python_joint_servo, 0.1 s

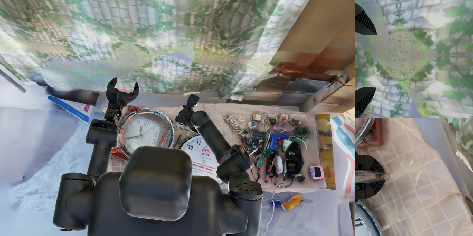R joints -32 -9 45 -60 -100 35 -68, 423 -74 30, 7 -2 -100, -36 -93 0, 11. L joints -2 11 -6 -90 9 10 -4, 587 220 223, 96 -16 -23, -16 -99 1, 94. Camera 2 -45 1420, 32 1 -95, 6 -100 1
right.servo_j([-0.551, -0.159, 0.777, -1.039, -1.752, 0.608, -1.179])
right.gripper.move(0.011)
left.servo_j([-0.032, 0.198, -0.097, -1.573, 0.165, 0.175, -0.066])
left.gripper.move(0.094)

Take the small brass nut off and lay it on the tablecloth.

right.servo_j([-0.563, -0.146, 0.789, -1.001, -1.736, 0.604, -1.150])
right.gripper.move(0.000)
